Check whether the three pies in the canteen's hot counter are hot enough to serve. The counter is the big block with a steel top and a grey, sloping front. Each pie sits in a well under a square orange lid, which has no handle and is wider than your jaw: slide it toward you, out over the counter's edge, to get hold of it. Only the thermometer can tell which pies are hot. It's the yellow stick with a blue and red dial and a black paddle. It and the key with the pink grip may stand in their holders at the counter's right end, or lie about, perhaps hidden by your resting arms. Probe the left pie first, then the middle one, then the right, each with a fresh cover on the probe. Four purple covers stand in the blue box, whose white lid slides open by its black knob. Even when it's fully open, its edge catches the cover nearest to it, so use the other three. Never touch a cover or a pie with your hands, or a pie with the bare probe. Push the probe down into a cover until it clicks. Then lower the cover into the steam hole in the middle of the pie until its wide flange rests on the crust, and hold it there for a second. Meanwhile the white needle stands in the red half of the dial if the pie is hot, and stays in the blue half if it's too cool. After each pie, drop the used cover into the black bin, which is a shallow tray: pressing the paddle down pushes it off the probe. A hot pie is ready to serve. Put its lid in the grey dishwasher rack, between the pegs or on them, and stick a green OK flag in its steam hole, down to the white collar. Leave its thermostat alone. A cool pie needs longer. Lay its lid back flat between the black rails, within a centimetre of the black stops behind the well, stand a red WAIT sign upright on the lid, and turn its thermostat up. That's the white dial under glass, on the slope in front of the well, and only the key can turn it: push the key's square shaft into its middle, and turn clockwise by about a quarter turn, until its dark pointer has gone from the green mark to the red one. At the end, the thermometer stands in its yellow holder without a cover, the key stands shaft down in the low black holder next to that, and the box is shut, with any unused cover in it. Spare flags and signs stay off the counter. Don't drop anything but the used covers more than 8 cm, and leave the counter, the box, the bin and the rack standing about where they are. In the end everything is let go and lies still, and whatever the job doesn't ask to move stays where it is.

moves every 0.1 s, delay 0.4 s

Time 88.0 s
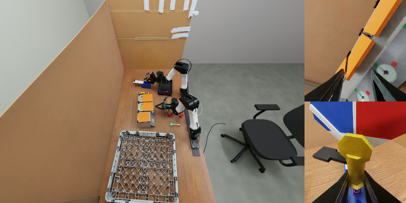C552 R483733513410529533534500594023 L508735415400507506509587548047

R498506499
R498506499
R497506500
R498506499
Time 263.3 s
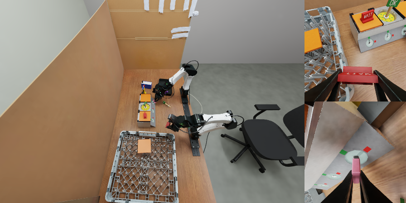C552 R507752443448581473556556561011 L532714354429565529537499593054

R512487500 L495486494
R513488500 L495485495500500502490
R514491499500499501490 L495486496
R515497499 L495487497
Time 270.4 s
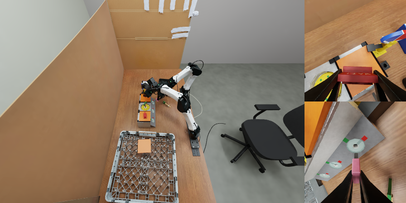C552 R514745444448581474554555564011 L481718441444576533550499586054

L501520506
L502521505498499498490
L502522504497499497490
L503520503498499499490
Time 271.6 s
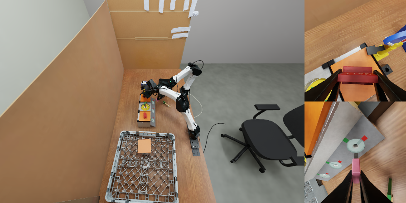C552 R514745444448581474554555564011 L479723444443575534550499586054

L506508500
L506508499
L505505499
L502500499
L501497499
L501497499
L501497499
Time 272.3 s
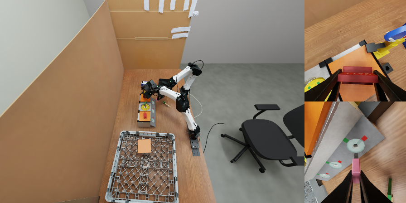C552 R514745444448581474554555564011 L480726444445576533551499586054

L501497499
L501497499
L501497499
L501496499
L500495499
L499495499
L499494499
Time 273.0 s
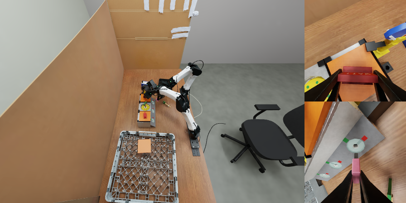C552 R514745444448581474554555564011 L480726444445577533550499586054

L499494499
L499495499
L499494499
L499495499
L496505499499499498490
L493514500498499495490
L492517500497499494490
L490521501497499495490
L494522499498499496490
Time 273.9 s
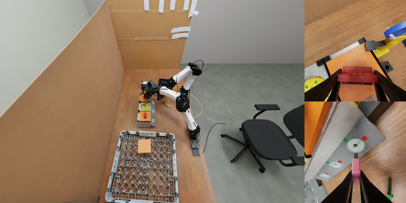C552 R514745444448581474554555564011 L481727444445577533550498586054

L496517497
L496512497
L497514496
L497512496499500498522
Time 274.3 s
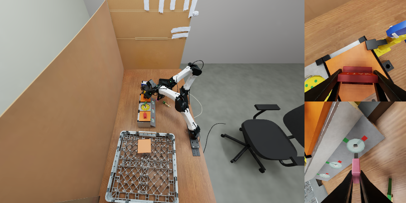C552 R514745444448581474554555564011 L481729444448580530550499587054

L497512496499500498522
L497511496499500498519
L497510496
L497509496
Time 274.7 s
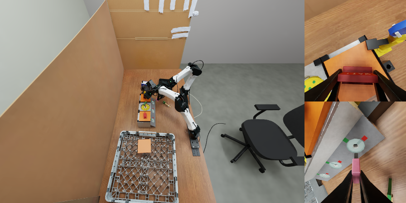C552 R514745444448581474554555564011 L480729444448580531549499587056

L497509496
L497509496
L497509496
L495506497
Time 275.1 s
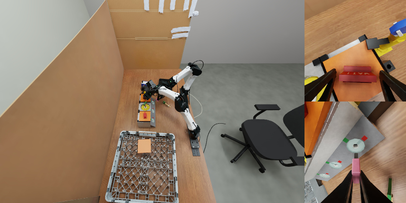C552 R514745444448581474554555564011 L481730444448580531550499587074

L494503499498500497500
L495487497499499499500
L494473497501499502500
L496466494502498504500
L496467494502498504500
L503464485502498504515
L510458475501498504515
L511463474500498503508
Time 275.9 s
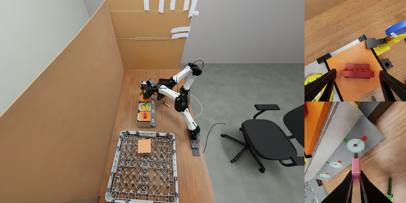C552 R514745444448581474554555564011 L481726444450581530550499587074

L509464472501497504500
L508470469500497503500
L507473467500497503500
R500500497501499500490 L507473463501497504500
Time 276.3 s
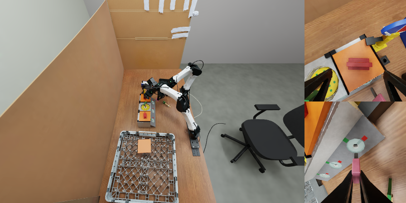C552 R514745444448581474554555564011 L485716440448580531550499587089

R501500495502497500490 L510476458501497504500
R501499493503496500490 L511480457500497504500
R500499491506494500490 L511485457500498504500
R498498489509492501490 L511489457500498504500
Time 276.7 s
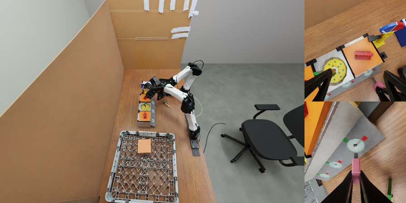C552 R514745443448581473554555564011 L490708431446578531548498588089

R494496488510492502490 L511493456499498503500
R490495488512491503490 L512495456499498503500
R490495487514490503490 L513496457499499503500
R491495486514490503490 L513498457499499503500
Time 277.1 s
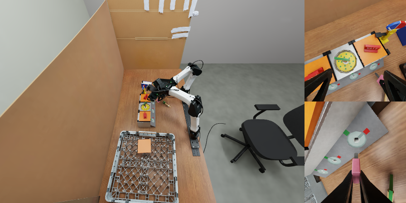C552 R517746439452583472551552569011 L494703418442575530544498590089

R490495486515490503490 L513499457
R490495487515490503490 L513500458500500502500
R490495487515489503490 L514501459500500502500
R490495487515489504490 L514501460500500503500
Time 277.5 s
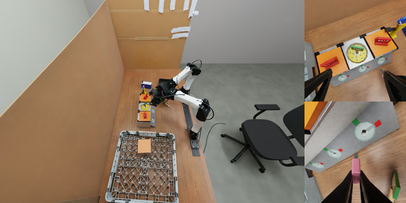C552 R518745434455586475542545579011 L499701404438573528541499591089

R490495486515489504490 L515501460
R490496486514489504490 L515501461500501502500
R490496486514490504490 L515501461500501502500
R490496485515489503490 L515502462
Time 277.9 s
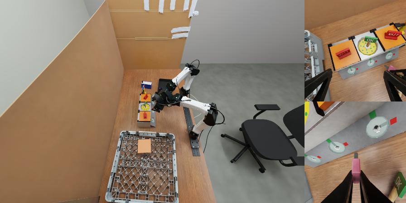C552 R518745428458589481531534589011 L505701389435571527538499593089

R490496485515489503490 L515503462500502502500
R489495484514489504490 L516504463
R490495485514489504490 L517505463499503501500
R490496485515489504490 L517504464500503501500
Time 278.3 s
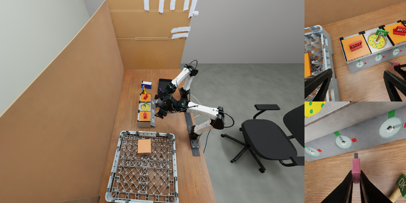C552 R518745422460591486519523595011 L510701375432569526535499594089

R490496484515489504490 L517504465500503501500
R490497484515489504490 L517503466500504501500
R490496484514489504490 L517503468500505502500
R490496483514488504490 L517503468500506502500
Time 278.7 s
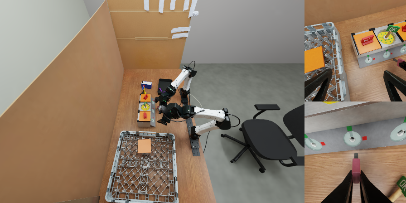C552 R518744416461592492507511599011 L515701360429566523531499595089

R490496482515487504490 L517503469501506502500
R490497484514488504490 L514502475501507502500
R491497482515487504490 L514500476501507503500
R491497480517486504490 L515498474500507505500
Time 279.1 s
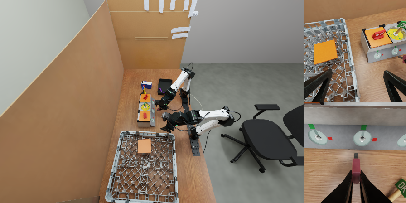C552 R518744410461592499494499600011 L521701346427565521527499596089

R491497483514489504490 L511496483500507505500
R490497482515488505490 L506495490500508505500
R490497481516487504490 L504496492500508504500
R490497475518484504490 L502496494500506503500
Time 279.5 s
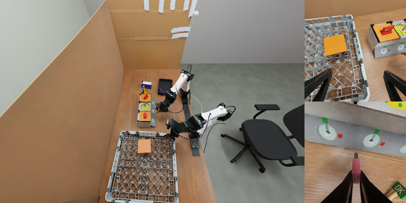C552 R519744404461592506480485597011 L526702333426564520524498597089

R491498474519483504490 L499495498500505503500
R490498475519483505490 L497493501500505503500
R489499476518484505490 L498494500501503502500
R489499485513488505490 L498495500
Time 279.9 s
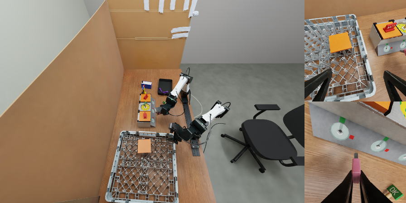C552 R519743397459590513466472590011 L529702329425563522527499596089

R485503491510492504490 L498495500
R482505496508495504490 L498495500
R481507496507496503490 L498495499
R483508499506497503490 L498495499
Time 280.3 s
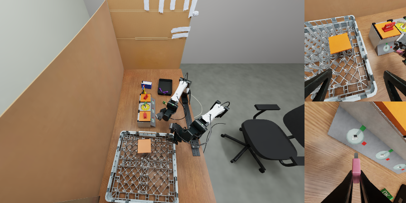C552 R519744388455587519453459578011 L529702330425562523529500596089

R484507499505498503490 L498495500
R484506500504499503490 L498495499
R482507499503500504490 L498495499
R481507500502500504490 L498495499
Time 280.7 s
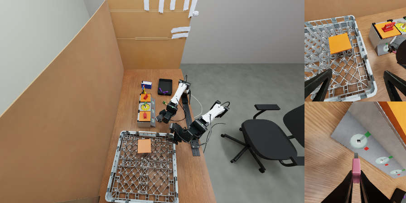C552 R517745387454586521449455573011 L529702330425562523529500596089

R482506501502501504490 L498495500
R485504502502501503490 L498495500
R487503502502501503490 L497495499
R487502502502501503490 L498495499
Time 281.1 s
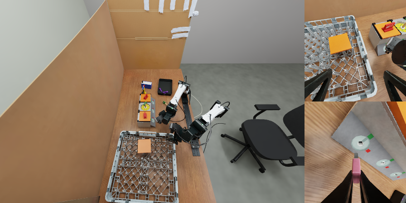C552 R515747386454586521447454571011 L529702330425562523529500596089

R487502501502501503490 L498495499
R487502501502501503490 L498495499
R487502501502501503490 L498495499
R488503502502501503490 L498495499
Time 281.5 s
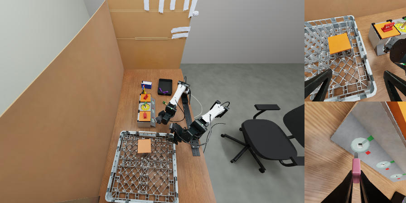C552 R515747386453586521447454571011 L529702330425561524530499595089

R488503502502501503490 L498495499
R490502502502501503490 L498495499
R491501501 L498495499
R492501501 L499496499
R492501500 L499498500
R493501501
R493501501
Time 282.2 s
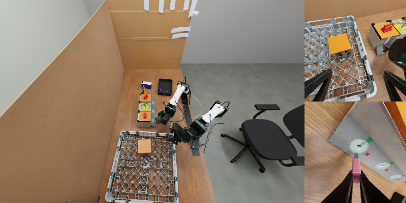C552 R514748387453585522448453571011 L529701329425561524530499595089

R493501501
R493501501
R493501501
R493501501
R495500500
R497500500
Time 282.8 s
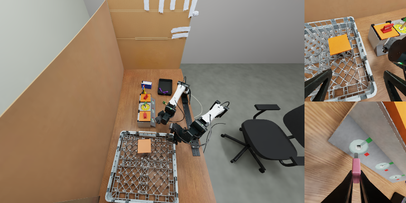C552 R513748387452585522448452571011 L529701329425561525530499595089

hold
hold
hold
R497504500501501502490
